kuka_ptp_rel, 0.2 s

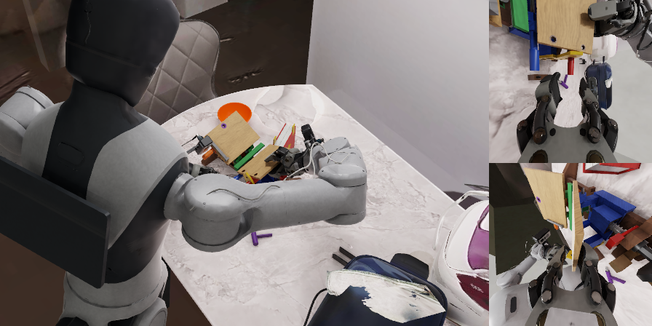R joints 0 -46 -26 -67 67 -15 52, 469 -125 139, 3 86 -52, -2 -52 -86, 24. L joints 74 -62 -43 -102 3 6 -21, 358 -53 115, 42 -84 -36, -19 -46 87, 32. Camera -613 -669 1398, 60 35 -72, 50 -87 0

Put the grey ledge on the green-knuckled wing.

R: PTP_REL {A1 1.74, A2 3.20, A3 -0.18, A4 -2.27, A5 -0.72, A6 0.14, A7 1.10}
R: GRIP(47.8)
L: GRIP(32.5)
